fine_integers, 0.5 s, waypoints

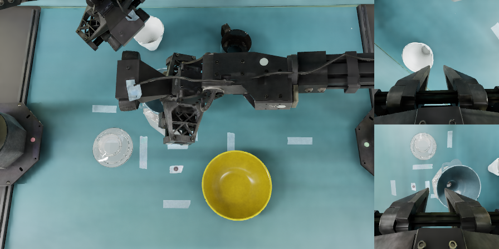R 30 54 186, 6 41 -91, 100 0 6, 29. L 240 161 115, 3 -21 -98, -69 70 -17, 25. Camera -168 -15 779, 28 5 -96, 2 -100 -4
3006,5397,18588,-19975,-20218,-4959,2912,23950,16102,11491,11533,-28500,3176,2506

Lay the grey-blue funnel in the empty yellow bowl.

3054,5392,16146,-20087,-20545,-4642,3044,23594,17071,15806,11720,-28476,3509,2576
